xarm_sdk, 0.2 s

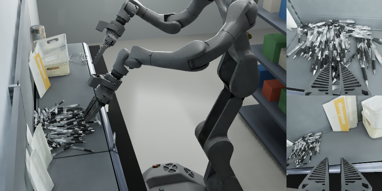R 502 -194 142, 62 33 -71, 0 -91 -42, 40. L 591 166 34, 60 8 -79, 12 -99 -1, 22. Base. Camera 688 1753 1069, -19 -84 -50, -97 22 0
right.set_servo_cartesian([501.7, -193.8, 141.6, -149.4, -34.2, -18.1])
right.set_gripper_position(281)
left.set_servo_cartesian([591.4, 166.2, 34.1, -179.5, -37.4, 6.7])
left.set_gripper_position(153)
base.move(0.0, 0.0, 0.0)

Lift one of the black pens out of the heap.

right.set_servo_cartesian([501.7, -193.8, 141.7, -149.5, -34.2, -18.1])
right.set_gripper_position(276)
left.set_servo_cartesian([594.3, 166.4, 37.9, -179.6, -37.7, 6.8])
left.set_gripper_position(157)
base.move(-0.1, 0.0, 0.0)
